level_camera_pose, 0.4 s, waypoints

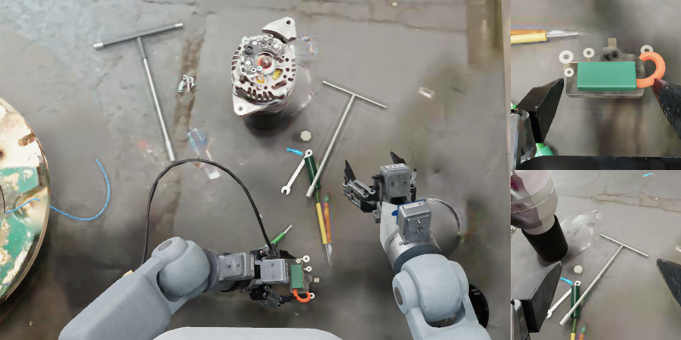R 197 1213 300, -17 59 79, 98 3 19, 80. L 74 1413 111, 67 74 1, 5 -3 -100, 74. Camera 1456, 0 97 22, 100 0 0
R549803325483559579598503519080 L518853278567574501505497400074

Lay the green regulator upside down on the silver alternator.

R546792324461552576592514537080 L516830287586551492514462409033
